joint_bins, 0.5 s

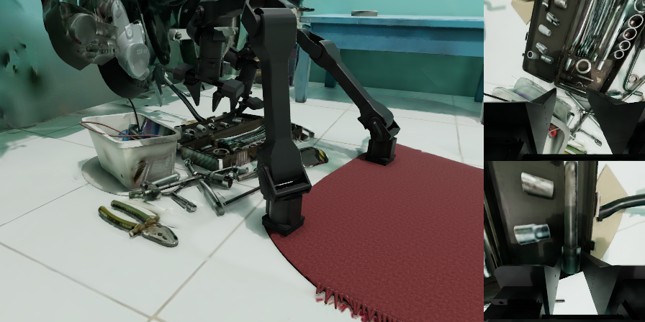R joints 4 138 121 -55 -4 -86, 541 -175 58, 30 9 -95, 95 0 30, 23. L joints -18 100 90 -63 0 51, 368 114 169, 27 -8 -96, -90 -37 -22, 47. Camera -348 712 409, 64 -66 -40, -72 -70 0

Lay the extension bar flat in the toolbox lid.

128 130 120 137 128 128 0 128 128 128 128 128 128 142
